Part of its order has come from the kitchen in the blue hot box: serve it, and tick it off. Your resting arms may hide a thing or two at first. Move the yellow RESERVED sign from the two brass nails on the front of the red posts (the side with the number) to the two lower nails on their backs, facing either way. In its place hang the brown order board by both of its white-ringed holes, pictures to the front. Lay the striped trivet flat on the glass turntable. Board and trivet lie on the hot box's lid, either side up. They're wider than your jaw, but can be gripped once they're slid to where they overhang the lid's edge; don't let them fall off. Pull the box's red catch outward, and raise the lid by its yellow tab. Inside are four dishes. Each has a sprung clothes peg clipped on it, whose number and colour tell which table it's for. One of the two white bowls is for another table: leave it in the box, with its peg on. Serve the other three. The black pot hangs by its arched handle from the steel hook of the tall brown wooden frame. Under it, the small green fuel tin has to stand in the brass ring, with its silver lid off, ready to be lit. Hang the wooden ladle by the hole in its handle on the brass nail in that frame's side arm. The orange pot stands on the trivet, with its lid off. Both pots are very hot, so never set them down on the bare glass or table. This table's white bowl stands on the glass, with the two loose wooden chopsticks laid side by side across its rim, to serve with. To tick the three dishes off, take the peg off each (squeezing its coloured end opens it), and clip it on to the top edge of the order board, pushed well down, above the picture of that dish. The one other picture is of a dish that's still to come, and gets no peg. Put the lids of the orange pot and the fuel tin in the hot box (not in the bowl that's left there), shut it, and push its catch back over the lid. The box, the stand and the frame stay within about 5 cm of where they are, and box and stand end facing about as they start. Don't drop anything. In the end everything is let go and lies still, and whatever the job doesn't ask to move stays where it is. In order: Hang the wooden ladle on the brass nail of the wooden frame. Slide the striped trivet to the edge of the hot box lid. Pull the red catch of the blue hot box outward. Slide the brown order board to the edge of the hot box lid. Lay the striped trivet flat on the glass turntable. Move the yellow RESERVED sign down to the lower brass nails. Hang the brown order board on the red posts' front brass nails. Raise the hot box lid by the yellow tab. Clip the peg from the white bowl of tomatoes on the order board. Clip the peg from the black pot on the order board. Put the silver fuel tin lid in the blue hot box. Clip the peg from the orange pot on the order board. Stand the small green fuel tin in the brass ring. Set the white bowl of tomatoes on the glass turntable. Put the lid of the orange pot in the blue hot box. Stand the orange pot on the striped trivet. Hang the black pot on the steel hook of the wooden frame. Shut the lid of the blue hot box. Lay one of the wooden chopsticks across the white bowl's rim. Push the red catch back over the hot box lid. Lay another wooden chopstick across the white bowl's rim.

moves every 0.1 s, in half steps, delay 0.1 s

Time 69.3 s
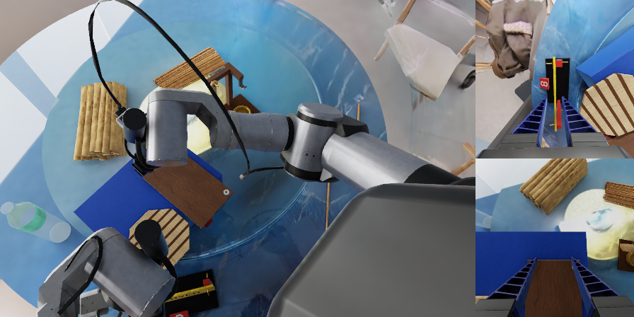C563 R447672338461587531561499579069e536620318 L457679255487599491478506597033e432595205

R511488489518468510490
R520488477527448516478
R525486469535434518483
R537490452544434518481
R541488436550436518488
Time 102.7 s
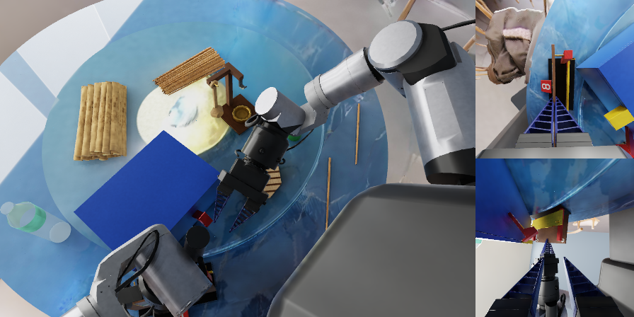C563 R491672291452551429586511450040e569592338 L460687256475596490478505598005e436595216

L497502506497500500495
L496502504
L496502507497500500495
L497502508
L496502510497500500495
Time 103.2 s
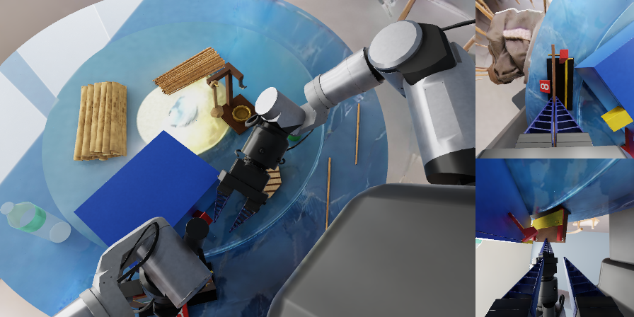C563 R491672291452551429586511450040e569592338 L460688258475596488479507597005e437596218

L497502508496500499495
L497502506
hold
hold
hold
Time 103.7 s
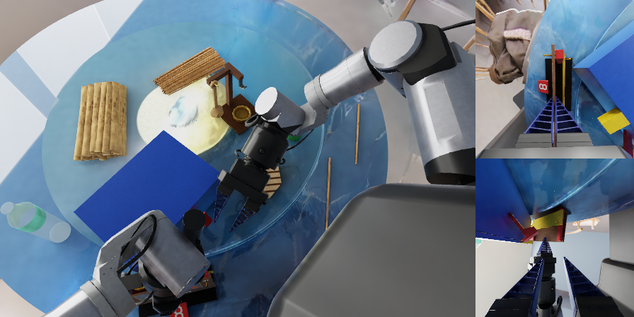C563 R491672291452551429586511450040e569593338 L459688260476596486479508597005e438596220

hold
R496500499483514486495 L501500499500500500517
R492500497466528475495 L501500499500500500517
R490506496452538463489 L501500499500500500513
R486506497441546455491
R486506497439548453487
R487508496439548453491e535538496
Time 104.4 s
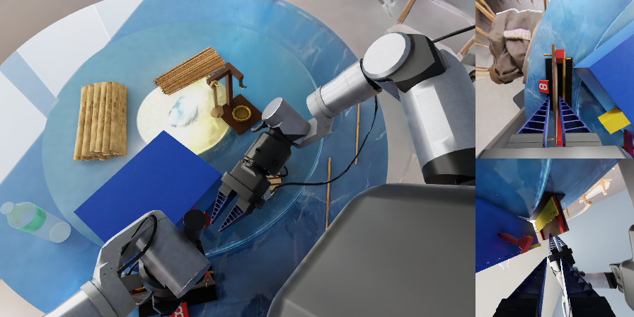C563 R486672291440536429557457430024e571598337 L460688260476596486479508597021e438595220

R489506494438548455488e545540494 L501476501
R484502499436550459492 L506452503
R486502497435550461492 L496448510507510501500
R490502496435550461495 L486456509510518501500
R492502494432548463500 L467464507517538503500
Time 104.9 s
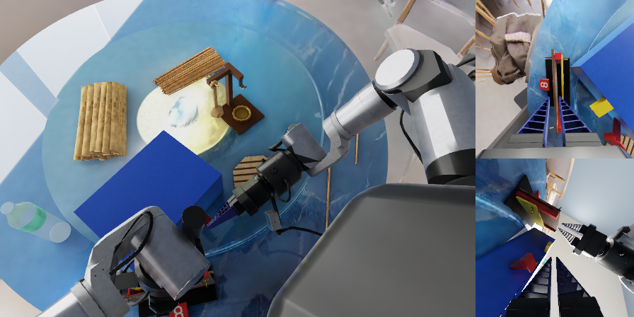C563 R482673291423525441507411454009e579605336 L459680260475596490483506598021e437591217

R493502493432548466500 L451470510524554504500
R494502494433550468494e551536480 L443472503524564510507
R494500494433550470494 L442474502524568513507
R496498493432552475500 L443476500520570517508e487490383
R496498490433552476500 L441476500518570521505e497494384
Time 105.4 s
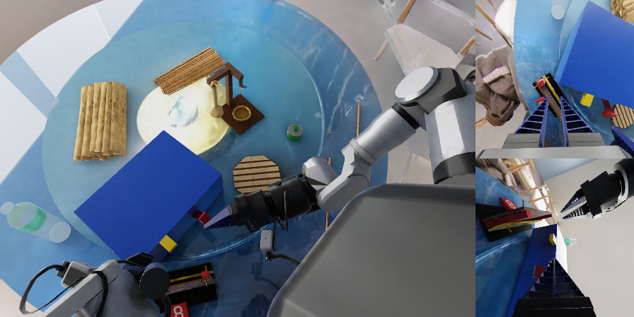C563 R480674292406522472470409528000e590614331 L443671263470591529545486588029e431583192

R497498489433552476500 L445476502518570527500
R494496494433554479500 L441474500517568531500
R494498492432554477500 L452482497511560528500
R496498490433552479500 L452482497511552528500
R484500484436552482500 L463490497507536521500
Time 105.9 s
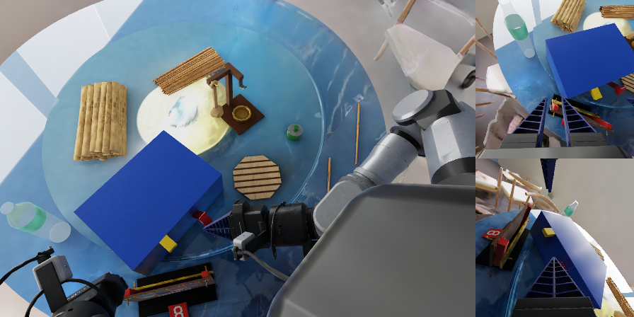C563 R479676291407536504485452586000e589626325 L430663265476577560590496543032e433579169

R476506479436554482500 L473496496504522513500
R458514463445554487500e424598435 L487498499501512507500
R445524453453552490500e414608405 L492502494
R456530459466538492500
R467520476480526494500
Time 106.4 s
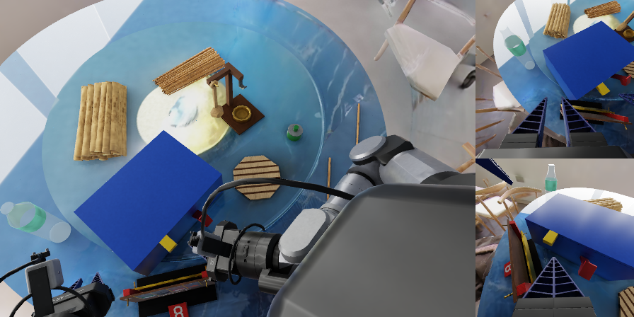C563 R470680283418553522522494597000e574643313 L426662265477574563594501534032e435578164

R486512492489514497500
R496504499
R501504501
hold
hold
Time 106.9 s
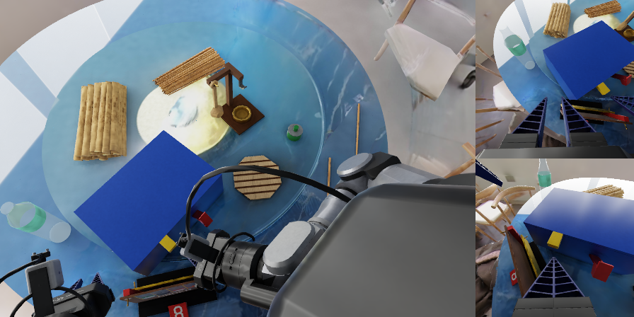C563 R467682281421556525530500595000e568648307 L426663265477574563594501534032e435578164

hold
hold
hold
hold
hold
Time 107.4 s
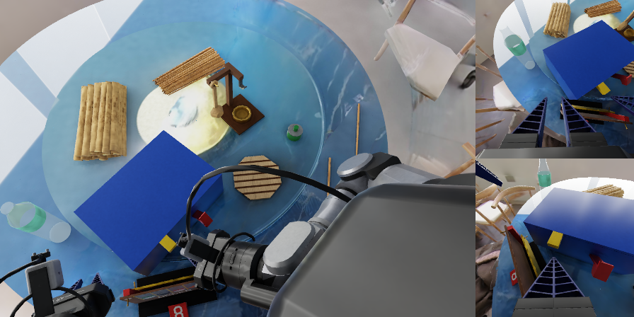C563 R467682280421556525530500595000e568648307 L426663265477574563594501534032e435578164

hold
hold
hold
hold
hold
